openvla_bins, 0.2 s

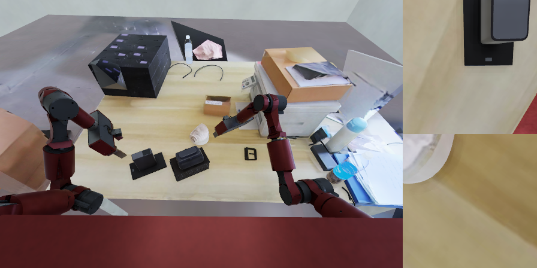R 110 -13 818, -33 33 88, 84 -33 44, 92. L -338 50 682, 24 52 82, 42 70 -57, 92. Base. Head 0 52. Camera 731, 0 -63 -78

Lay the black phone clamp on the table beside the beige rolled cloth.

152 140 124 136 95 80 255 128 128 128 128 128 128 255 128 128 128 128 128
